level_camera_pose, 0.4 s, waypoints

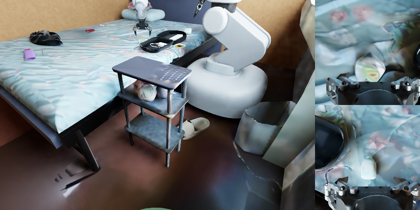R 324 258 1630, -40 91 8, 20 0 98, 103. L -123 351 1363, -3 86 50, 100 3 1, 103. Camera 407, -1 61 79, 100 2 0
R581564657460591508520500598103 L469588591497586550600503501103

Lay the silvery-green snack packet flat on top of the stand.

L469598597496586551600504501103
